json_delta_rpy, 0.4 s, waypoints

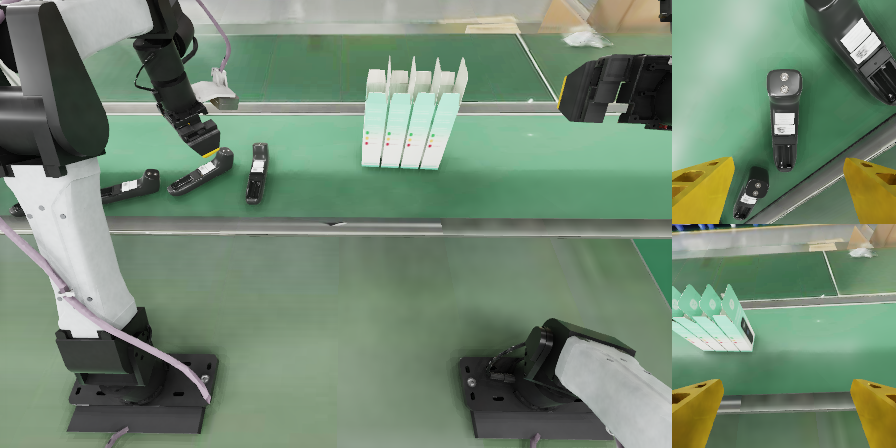R 272 -330 305, 82 -2 -57, -3 -100 -1, 94. L 418 279 100, -2 -1 -100, -76 -66 2, 79. Camera -80 -4 554, 55 2 -83, 1 -100 -1

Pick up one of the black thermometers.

{"left": {"position": {"x": 1.6, "y": -0.7, "z": -18.0}, "rotation": {"roll": 0.2, "pitch": -0.3, "yaw": -0.1}, "grip": 0.84}}
